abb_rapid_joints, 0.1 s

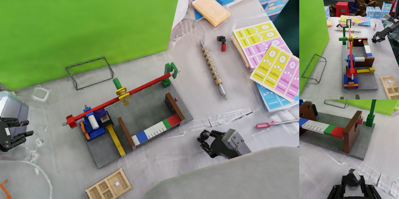R joints 11 63 -98 -100 37 -32 -38, 234 -171 29, 74 43 -51, 50 -87 0, 28. L joints -94 76 129 -77 -60 -24 -65, 380 318 233, 12 -79 -61, -99 -15 0, 25. Camera 117 64 928, 32 -11 -94, -32 -95 0
T_ROB_R: MoveAbsJ [11.1,62.5,-97.5,-99.8,37.0,-31.6,-37.9], vmax, fine, tool0;
T_ROB_R: g_MoveTo 28.0;
T_ROB_L: MoveAbsJ [-94.2,76.3,129.5,-76.7,-60.0,-24.0,-64.9], vmax, fine, tool0;
T_ROB_L: g_MoveTo 25.1;

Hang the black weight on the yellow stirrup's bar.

T_ROB_R: MoveAbsJ [12.5,68.6,-97.2,-109.7,35.9,-27.7,-39.1], vmax, fine, tool0;
T_ROB_R: g_MoveTo 0.0;
T_ROB_L: g_MoveTo 26.1;
